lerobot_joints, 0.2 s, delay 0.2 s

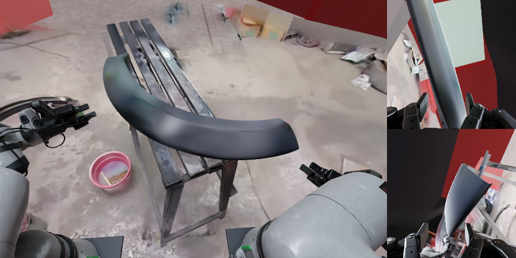R joints 25 -76 -129 -136 3 100 -61, 219 -453 939, 62 76 20, 37 -6 -93, 58. L joints -84 -72 125 -126 -36 119 66, 494 308 949, 38 -91 15, -28 4 96, 58. Camera -63 -35 1514, 62 -7 -78, -7 -100 3
{"right_j1.pos": 24.8, "right_j2.pos": -75.6, "right_j3.pos": -129.4, "right_j4.pos": -136.5, "right_j5.pos": 2.6, "right_j6.pos": 99.8, "right_j7.pos": -60.8, "right_grip.pos": 65, "left_j1.pos": -83.7, "left_j2.pos": -71.8, "left_j3.pos": 124.6, "left_j4.pos": -125.7, "left_j5.pos": -35.8, "left_j6.pos": 118.9, "left_j7.pos": 66.3, "left_grip.pos": 66}

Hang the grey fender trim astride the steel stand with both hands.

{"right_j1.pos": 30.5, "right_j2.pos": -90.6, "right_j3.pos": -140.6, "right_j4.pos": -123.9, "right_j5.pos": 8.9, "right_j6.pos": 91.7, "right_j7.pos": -63.8, "right_grip.pos": 65, "left_j1.pos": -94.0, "left_j2.pos": -92.3, "left_j3.pos": 129.7, "left_j4.pos": -104.6, "left_j5.pos": -34.6, "left_j6.pos": 102.4, "left_j7.pos": 62.4, "left_grip.pos": 65}
